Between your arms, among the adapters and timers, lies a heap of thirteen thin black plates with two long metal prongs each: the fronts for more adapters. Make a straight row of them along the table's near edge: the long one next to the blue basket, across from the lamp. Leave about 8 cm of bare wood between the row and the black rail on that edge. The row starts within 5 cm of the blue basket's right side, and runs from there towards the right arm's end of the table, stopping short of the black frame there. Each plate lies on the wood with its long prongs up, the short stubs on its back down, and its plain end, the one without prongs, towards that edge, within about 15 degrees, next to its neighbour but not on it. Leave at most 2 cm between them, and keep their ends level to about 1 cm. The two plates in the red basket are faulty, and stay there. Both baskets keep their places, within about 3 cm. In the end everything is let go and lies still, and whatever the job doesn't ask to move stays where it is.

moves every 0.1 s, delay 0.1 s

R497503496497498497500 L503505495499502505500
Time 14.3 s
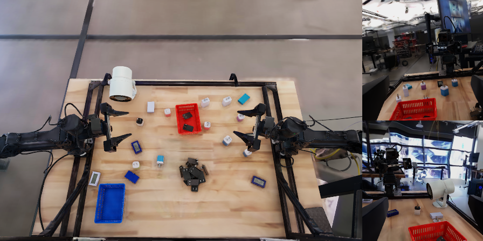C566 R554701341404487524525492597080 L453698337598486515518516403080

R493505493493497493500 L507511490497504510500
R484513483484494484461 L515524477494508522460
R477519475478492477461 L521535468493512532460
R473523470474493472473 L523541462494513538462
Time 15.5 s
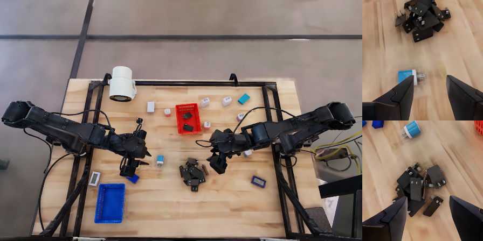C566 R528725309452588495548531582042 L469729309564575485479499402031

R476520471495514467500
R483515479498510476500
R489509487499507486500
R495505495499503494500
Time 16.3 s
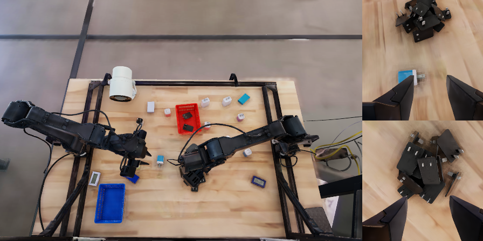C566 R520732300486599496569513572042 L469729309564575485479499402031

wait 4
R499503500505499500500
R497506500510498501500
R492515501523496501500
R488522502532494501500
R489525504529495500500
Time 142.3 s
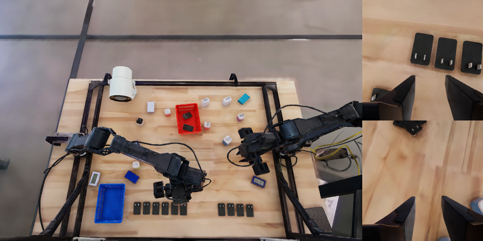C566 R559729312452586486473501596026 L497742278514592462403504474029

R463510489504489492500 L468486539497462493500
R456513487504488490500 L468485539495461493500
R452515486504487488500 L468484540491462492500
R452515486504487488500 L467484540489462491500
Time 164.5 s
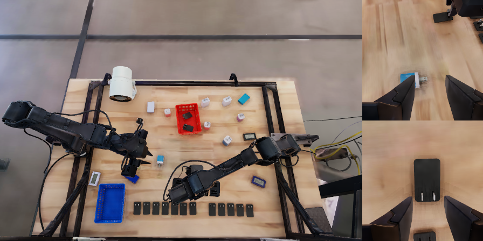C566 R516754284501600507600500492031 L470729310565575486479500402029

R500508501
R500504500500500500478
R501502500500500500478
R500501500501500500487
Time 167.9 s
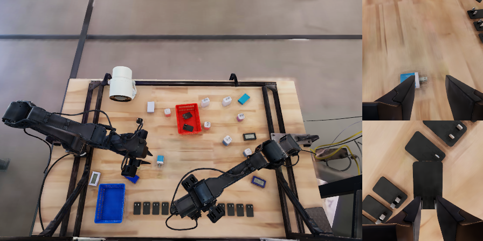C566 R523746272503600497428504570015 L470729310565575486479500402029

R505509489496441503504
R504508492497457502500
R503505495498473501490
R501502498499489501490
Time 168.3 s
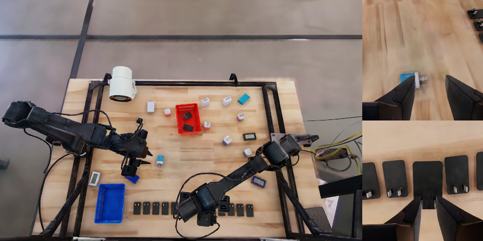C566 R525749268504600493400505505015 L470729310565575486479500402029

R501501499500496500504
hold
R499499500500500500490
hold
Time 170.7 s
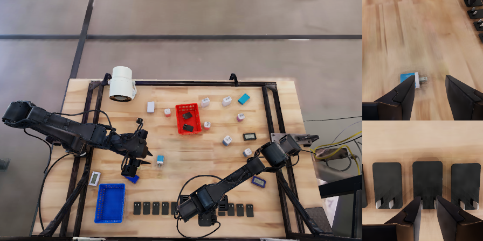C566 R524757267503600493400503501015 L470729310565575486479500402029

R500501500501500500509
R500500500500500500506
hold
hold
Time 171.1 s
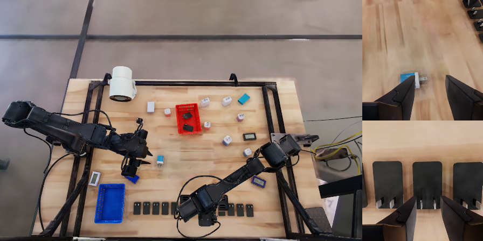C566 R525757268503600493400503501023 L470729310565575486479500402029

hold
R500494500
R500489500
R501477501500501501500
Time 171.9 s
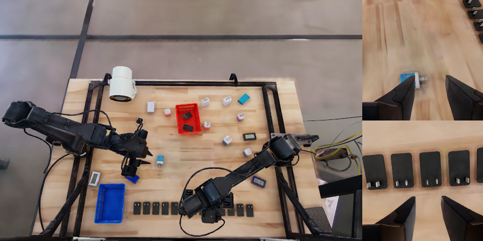C566 R529744273497600491401499517029 L470729310565575486479500402029

R534485541492535510500
R536486542491536510500
R536485542490536510500
R536485542489536510500
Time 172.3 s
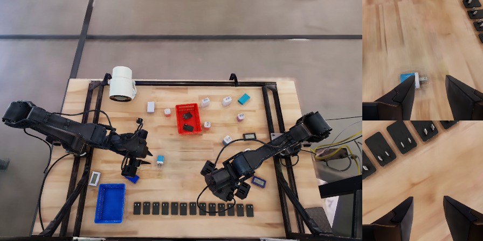C566 R543737290477596486422491561029 L470729310565575486479500402029

R536486543488536510500
R535485542487534510500
R535485541486533510500
R525490529489524507500
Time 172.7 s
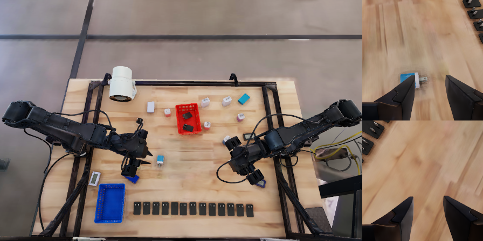C566 R557730307456589486461496592029 L470729310565575486479500402029

R516495518493515504500
R507497507497506503500
R503499502
hold
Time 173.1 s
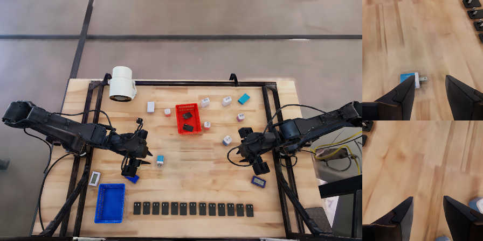C566 R561729312451586486474501597029 L470729310565575486479500402029

hold
hold
hold
hold
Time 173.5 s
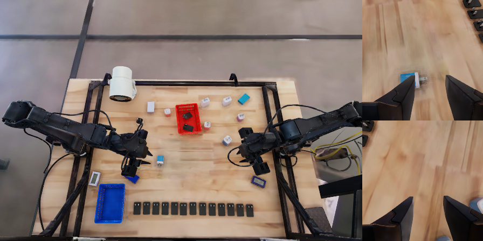C566 R561729312451586486474501597029 L470729310565575486479500402029

hold
hold
hold
hold
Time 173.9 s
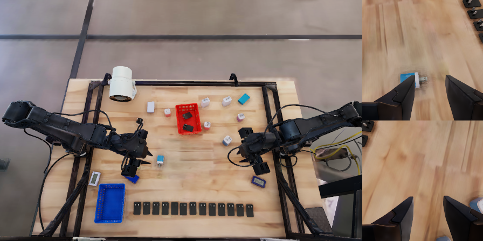C566 R561729312451586486474501597029 L470729310565575486479500402029

hold
hold
hold
hold
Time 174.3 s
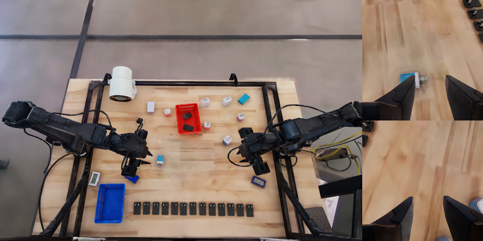C566 R561729312451586486474501597029 L470729310565575486479500402029

done
